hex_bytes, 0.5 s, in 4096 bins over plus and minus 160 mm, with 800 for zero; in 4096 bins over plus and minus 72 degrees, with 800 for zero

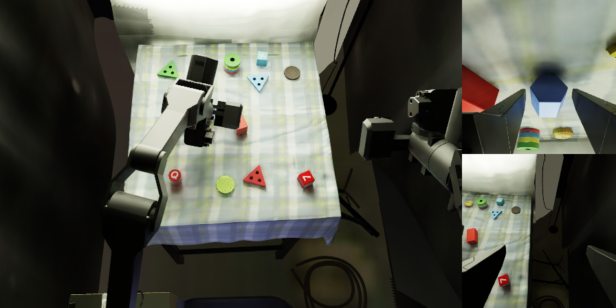R 298 552 311, 0 64 77, 100 -2 2, 86. L -53 826 491, 10 89 44, -98 1 20, 48. Camera 846, 1 91 41, 100 -1 0

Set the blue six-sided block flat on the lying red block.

8008008008008008000078007F88038007FB802FFF
